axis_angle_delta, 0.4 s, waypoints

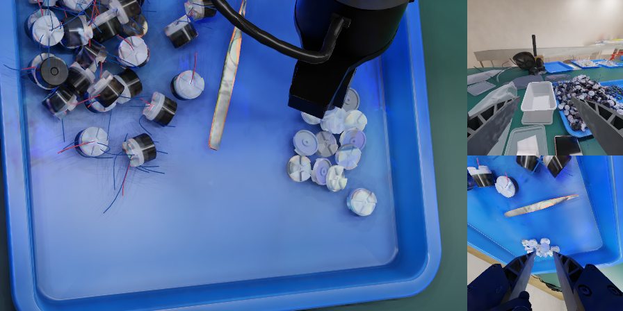R 268 -198 46, -36 -34 -87, 84 -53 -14, 28. L 360 208 197, 96 -10 -26, -11 -99 -2, 83. Camera 157 207 726, 8 -43 -90, -3 -90 43

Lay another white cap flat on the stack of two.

right position: -0.9 -0.9 -1.9; rotation: -0.43 0.90 -0.06 0.2; gripper: 2.7
